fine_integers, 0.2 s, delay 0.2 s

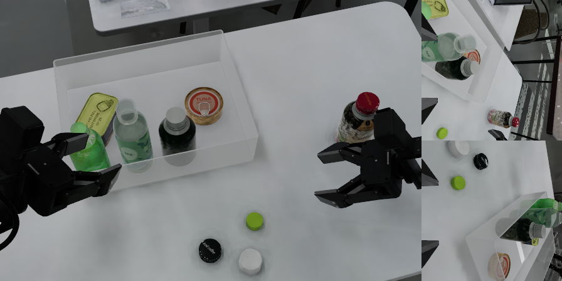R 504 -244 85, 33 77 -55, 92 -40 0, 67. L 561 105 200, 46 -73 -50, -84 -54 1, 68. Camera 157 35 867, 50 -12 -85, -24 -97 0
50387,-24359,8464,-19941,-13116,-10736,6681,56099,10486,19984,20780,-11362,11895,6849

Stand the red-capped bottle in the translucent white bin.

51402,-30393,9947,-21488,-10611,-12357,8197,54317,6732,22577,18721,-14214,10019,6876
